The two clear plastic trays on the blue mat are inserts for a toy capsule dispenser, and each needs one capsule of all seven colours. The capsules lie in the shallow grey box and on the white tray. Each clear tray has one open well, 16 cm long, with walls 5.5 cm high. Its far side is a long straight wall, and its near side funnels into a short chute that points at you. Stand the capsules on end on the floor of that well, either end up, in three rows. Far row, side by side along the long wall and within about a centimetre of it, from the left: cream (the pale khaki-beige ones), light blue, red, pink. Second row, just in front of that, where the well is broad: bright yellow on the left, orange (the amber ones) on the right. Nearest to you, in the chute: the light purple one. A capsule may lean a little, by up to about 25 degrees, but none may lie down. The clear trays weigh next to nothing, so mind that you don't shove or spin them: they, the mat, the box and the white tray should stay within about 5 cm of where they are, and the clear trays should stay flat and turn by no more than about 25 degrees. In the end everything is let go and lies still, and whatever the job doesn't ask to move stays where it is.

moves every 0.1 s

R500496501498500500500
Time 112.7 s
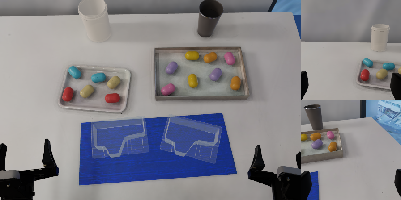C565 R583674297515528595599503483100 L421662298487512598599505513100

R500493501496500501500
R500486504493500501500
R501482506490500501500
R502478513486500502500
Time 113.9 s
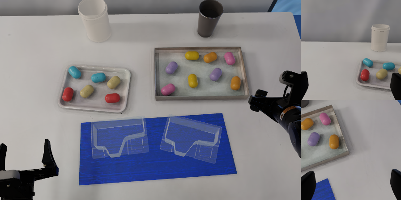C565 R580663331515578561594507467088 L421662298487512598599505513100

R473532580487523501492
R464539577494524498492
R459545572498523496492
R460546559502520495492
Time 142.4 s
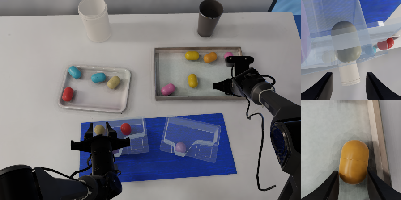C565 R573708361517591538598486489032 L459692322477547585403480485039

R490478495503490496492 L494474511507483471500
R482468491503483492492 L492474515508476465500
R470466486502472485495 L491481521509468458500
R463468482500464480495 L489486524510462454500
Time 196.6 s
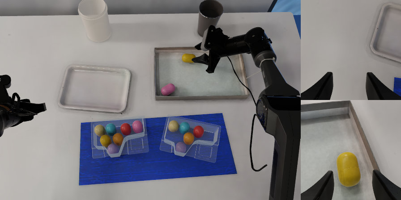C565 R539702392433569527526487596045 L410668324485585551597503522040

R498521500
R497518500
R497513500
R497508500
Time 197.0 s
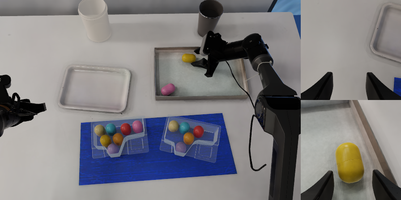C565 R539708392433569528527487595045 L410668324485585551597503522040

R497504500
R496501500
R496500499
R497499499
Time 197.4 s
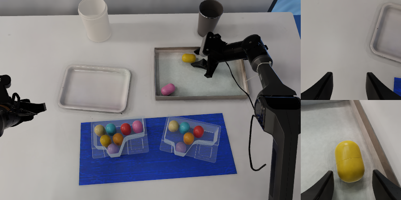C565 R539709392433569528527487595045 L410668324485585551597503522040

R497499499
R497498500
R497498500500499501495
R497498500500499501495
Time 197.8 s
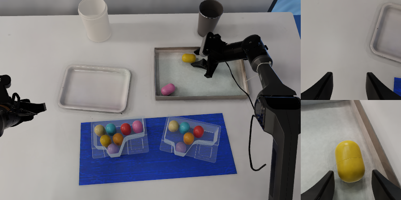C565 R539709392433568528527487595043 L410668324485585551597503522040

R497498500500499501492
R498498500500499500492
R498492498501499499492
R499488497501499498492
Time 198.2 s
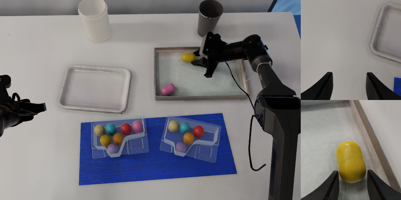C565 R539709392433568528527487595032 L410668324485585551597503522040

R497483486500497492492
R494477475499495486492
R490475458498491475495
R488475447499488466495
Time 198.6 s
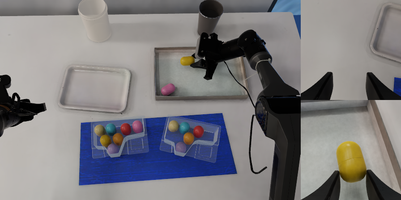C565 R536702383443579522516484597030 L410668324485585551597503522040

R487473434503485457506
R487472427507482452500
R488472426513479452500
R489471429518476453500
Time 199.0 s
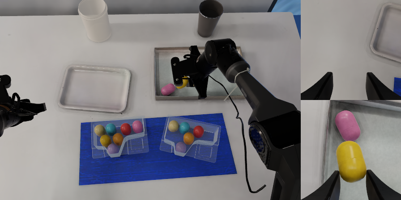C565 R529692357484597519482478596030 L410668324485585551597503522040

R490474434522472458500
R490475438525469461500
R490479443527466467500
R489482448527464471500
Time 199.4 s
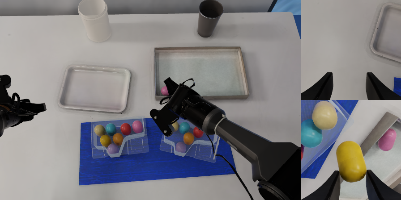C565 R524685334513590543437474574030 L410668324485585551597503522040

R489490457524465477500
R488496463520467480500
R490500472516472485500
R491501477513476488500
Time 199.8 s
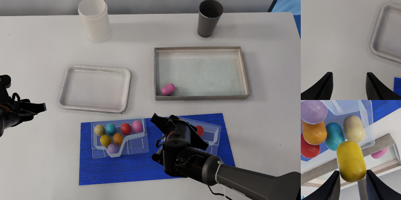C565 R521685320512576564411480541030 L410668324485585551597503522040

R492500484510482493500
R494499489508486495500
R496498495505492498500
R497497499503495500500
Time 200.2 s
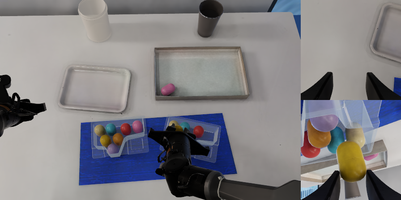C565 R520686316508571570405484527030 L410668324485585551597503522040

R498497501502497501500
R499497501502498501500
R500498501
R500498501
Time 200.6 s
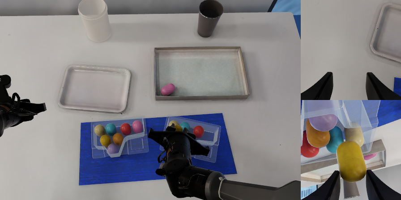C565 R519685316507571570405483527030 L410668324485585551597503522040

R500498501
hold
hold
hold
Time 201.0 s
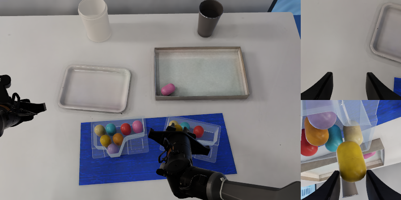C565 R519685317506570571405482525030 L410668324485585551597503522040

hold
R500503500
R499507500501500500500
R499514500
R500521500
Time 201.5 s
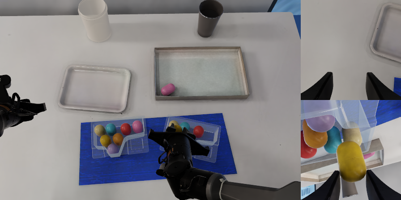C565 R519686317505569572405481525030 L410668324485585551597503522040

R500527500
R500530500
R500527500
R500523500
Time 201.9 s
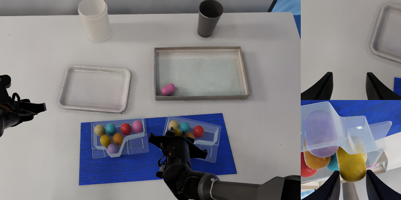C565 R519694316505569572405481525030 L410668324485585551597503522040

R501517500
R501513500
R501509500
R501506500
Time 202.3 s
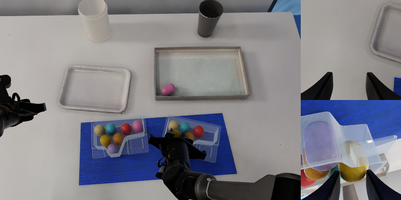C565 R519697317504569572405480525030 L410668324485585551597503522040

R502505500
R502505500
R502505500500500498514
R502505500500500498509
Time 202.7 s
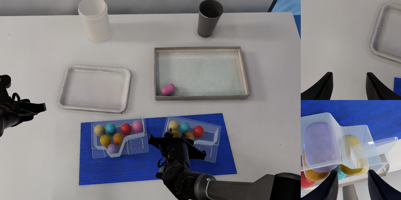C565 R519698317505569572405481525038 L410668324485585551597503522040

R502503500
R501502500
R501495501500501501500
R502489502501502503500
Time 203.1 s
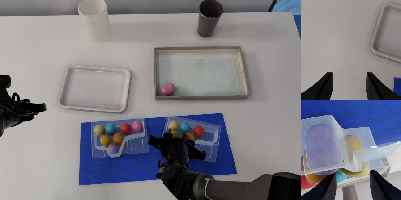C565 R519698317505569572405481525039 L410668324485585551597503522040

R502482511499509505500
R501477519497516508500
R501477530493524510500
R502480537489529511500
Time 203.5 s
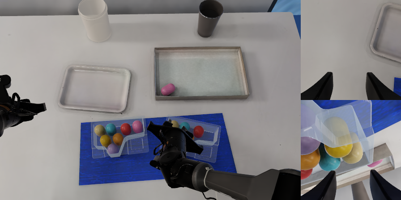C565 R518692323511573568413475541039 L410668324485585551597503522040

R502487544482532514500
R502493548476533517500
R501501550472529522500
R499507551471524525500
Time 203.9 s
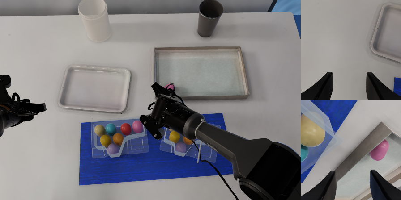C565 R518691340516589542440475576039 L410668324485585551597503522040

R497511547473517528500
R495511544475512530500
R494508538481507529500
R492504533485503527500
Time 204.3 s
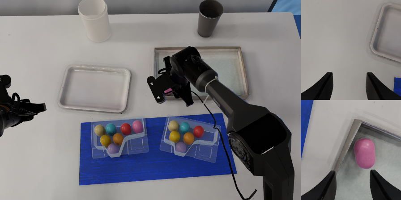C565 R519696354496598517458483589039 L410668324485585551597503522040

R492501525490501522500
R493498520494500518500
R495496512497499511500
R496494506500499507500
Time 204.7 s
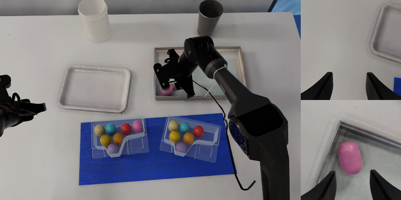C565 R518699361478597507463485592039 L410668324485585551597503522040

R497492503501499504500
R497492503501500503500
R498493503
R498493503
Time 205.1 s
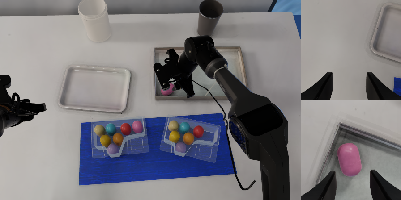C565 R517698361476597507463484592039 L410668324485585551597503522040

R499493503
R500494502
R500495502
R500497501
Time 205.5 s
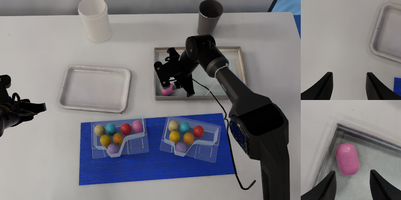C565 R517698361475597507464483592039 L410668324485585551597503522040

R500497501
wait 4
R499500500499499504500
R499501500497498507500
R499504500496497510500
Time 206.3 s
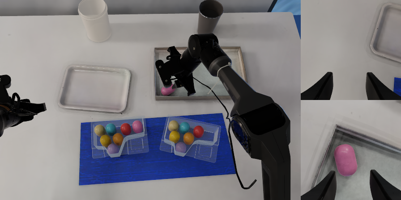C565 R517696362470595506463482591039 L410668324485585551597503522040

R499507499495497512500
R498514499495497510500
R498522497495498507500
R499528495496499503500
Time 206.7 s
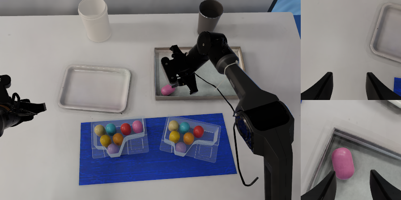C565 R516697362459591502463481591039 L410668324485585551597503522040

R500531496497500501500
R500530498
R501528499
R500524498
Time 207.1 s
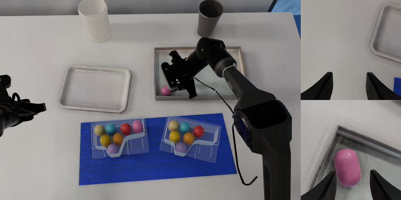C565 R516703362459591501462481591039 L410668324485585551597503522040

R500520498
R500516498
R500514497
R500512497
